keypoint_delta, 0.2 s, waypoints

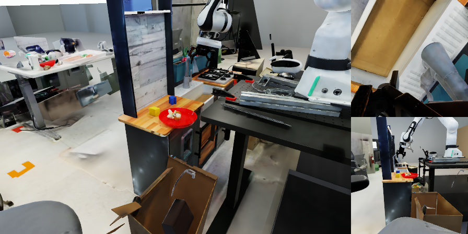R 138 321 1265, -20 97 11, -98 -19 -4, 88. Camera 488, 0 47 88, 100 0 0

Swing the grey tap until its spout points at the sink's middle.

R518492499500500507500500497
